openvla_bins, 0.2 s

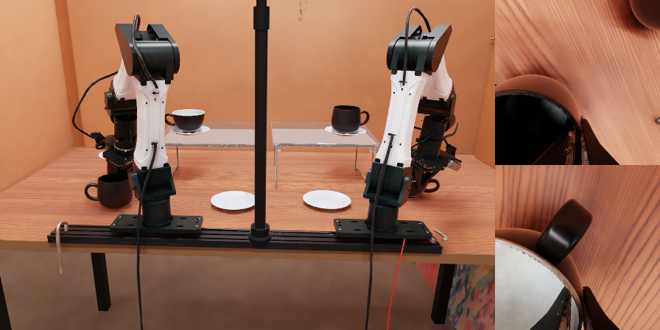R 481 54 1114, -5 91 42, 22 42 -88, 7. L -341 33 1108, -18 82 55, 53 -39 75, 7. Camera 443, 0 -95 -31

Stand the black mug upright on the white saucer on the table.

128 112 122 128 127 127 0 131 109 119 126 131 127 0
